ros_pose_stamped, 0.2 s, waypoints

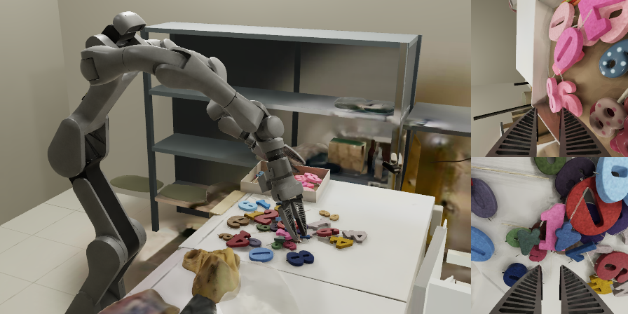R 700 -220 44, 39 -21 -90, 48 88 0, 28. L 574 307 58, 86 14 -50, -49 -8 -87, 37. Camera 1018 -1670 832, -32 88 -34, 94 34 0
right_pose: {position: {x: 0.7003, y: -0.2202, z: 0.0445}, orientation: {x: 0.240, y: 0.943, z: -0.055, w: 0.222}}
right_gripper: {position: 0.0284}
left_pose: {position: {x: 0.5739, y: 0.3071, z: 0.0584}, orientation: {x: -0.660, y: 0.559, z: -0.324, w: 0.383}}
left_gripper: {position: 0.0366}

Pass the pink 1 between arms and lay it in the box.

right_pose: {position: {x: 0.7011, y: -0.2210, z: 0.0398}, orientation: {x: 0.240, y: 0.944, z: -0.055, w: 0.221}}
right_gripper: {position: 0.0202}
left_pose: {position: {x: 0.5738, y: 0.3067, z: 0.0586}, orientation: {x: -0.660, y: 0.559, z: -0.324, w: 0.383}}
left_gripper: {position: 0.0381}
